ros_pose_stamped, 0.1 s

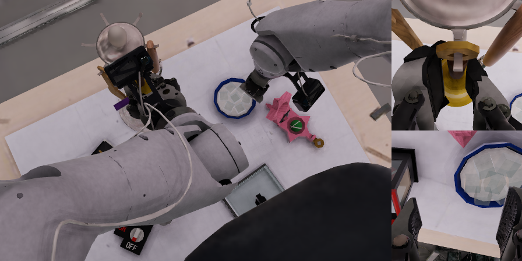R 428 -251 100, 0 0 -100, -40 92 0, 69. L 475 3 346, 82 10 -56, 13 -99 0, 14. Camera 195 35 1134, 19 -10 -98, -45 -89 0
right_pose: {position: {x: 0.4276, y: -0.2507, z: 0.1004}, orientation: {x: -0.203, y: 0.979, z: 0.000, w: 0.001}}
right_gripper: {position: 0.0693}
left_pose: {position: {x: 0.4745, y: 0.0033, z: 0.3456}, orientation: {x: -0.882, y: -0.056, z: -0.467, w: 0.028}}
left_gripper: {position: 0.0135}

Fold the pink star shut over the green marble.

right_pose: {position: {x: 0.4276, y: -0.2507, z: 0.1004}, orientation: {x: -0.203, y: 0.979, z: -0.001, w: 0.001}}
right_gripper: {position: 0.0696}
left_pose: {position: {x: 0.4749, y: 0.0035, z: 0.3400}, orientation: {x: -0.882, y: -0.057, z: -0.467, w: 0.028}}
left_gripper: {position: 0.0000}
